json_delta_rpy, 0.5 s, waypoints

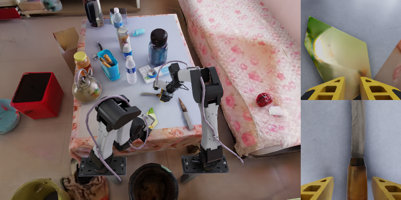R 416 -63 17, 5 47 -88, 98 -17 -4, 43. L 213 25 17, 56 -53 -64, -69 -73 0, 15. Camera -166 39 907, 53 -3 -85, -2 -100 2

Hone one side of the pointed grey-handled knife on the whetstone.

{"right": {"position": {"x": -18.5, "y": -19.8, "z": 54.1}, "rotation": {"roll": 2.3, "pitch": -3.3, "yaw": -11.0}, "grip": 0.52}, "left": {"position": {"x": -5.7, "y": 5.6, "z": -11.6}, "rotation": {"roll": 1.9, "pitch": 2.2, "yaw": 0.0}, "grip": 0.15}}
